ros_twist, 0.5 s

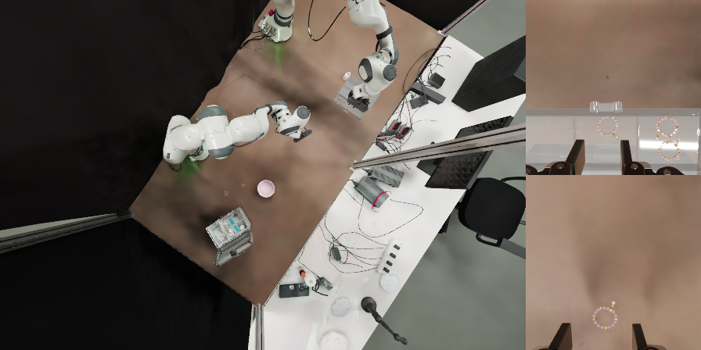R 474 -57 55, 1 -1 -100, -42 -91 0, 51. L 697 285 143, 0 0 -100, -100 2 0, 33. Camera 500 -452 1294, -2 3 -100, 82 57 0

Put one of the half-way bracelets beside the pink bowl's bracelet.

right_twist: {linear: {x: 0.000, y: 0.000, z: 0.019}, angular: {x: 0.00, y: 0.00, z: 0.00}}
right_gripper: {position: 0.050}
left_twist: {linear: {x: 0.001, y: -0.001, z: -0.002}, angular: {x: 0.00, y: 0.00, z: 0.00}}
left_gripper: {position: 0.032}
